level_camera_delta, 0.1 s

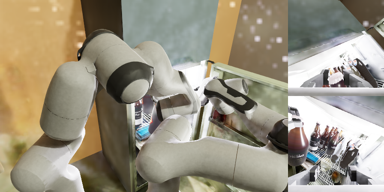R 280 491 945, -62 46 64, 52 -38 77, 57. L 117 453 890, -8 -21 97, 84 51 18, 26. Camera 745, 0 47 88, 100 0 0

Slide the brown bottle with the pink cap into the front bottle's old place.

R500500500500500500502 L477498549506503496474
